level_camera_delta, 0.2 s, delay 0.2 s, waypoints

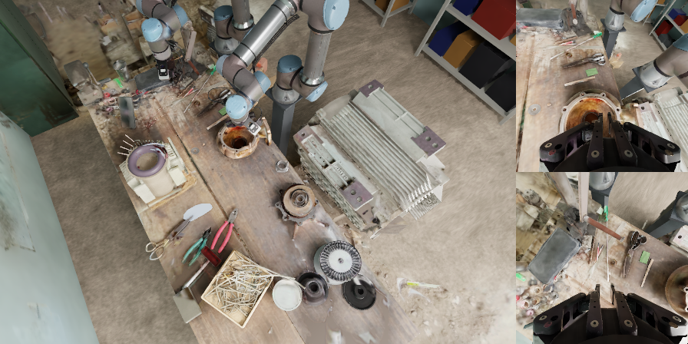R -391 1101 1037, 2 100 7, 89 1 -45, 23. L -67 1143 825, 2 91 41, 94 -16 31, 12. Camera 1314, 1 89 45, 100 -1 0

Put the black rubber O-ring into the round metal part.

R505535490503497497501 L500500500500498500500
